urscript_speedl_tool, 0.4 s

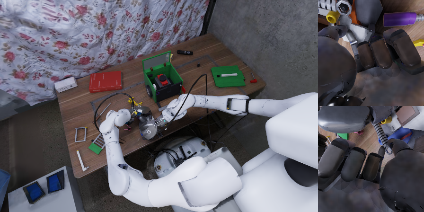R -73 912 352, -29 83 48, 88 2 48, 10, tips -57 -152 228, -58 -171 227, -25 -142 141, -5 -144 132, 11 -151 128. L -58 933 430, 26 91 -32, 5 31 95, 0, tips -62 159 209, -64 169 214, -35 149 126, -22 154 116, -3 163 109. Camera 963, 0 86 51, 100 0 0

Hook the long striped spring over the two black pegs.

speedl(in_tool([-0.004, -0.001, 0.007, 0.00, 0.00, 0.00]), a=5) # right
rq_move(255) # right
set_thumb([0.000, 0.000, 0.000]) # right
set_index([0.000, 0.000, 0.000]) # right
set_middle([0.000, 0.000, 0.000]) # right
set_ring([0.000, 0.000, 0.000]) # right
set_little([0.000, 0.000, 0.000]) # right
speedl(in_tool([0.000, 0.000, 0.000, 0.00, 0.00, 0.00]), a=5) # left
rq_move(255) # left
set_thumb([0.000, 0.000, 0.000]) # left
set_index([0.000, 0.000, 0.000]) # left
set_middle([0.000, 0.000, 0.000]) # left
set_ring([0.000, 0.000, 0.000]) # left
set_little([0.000, 0.000, 0.000]) # left
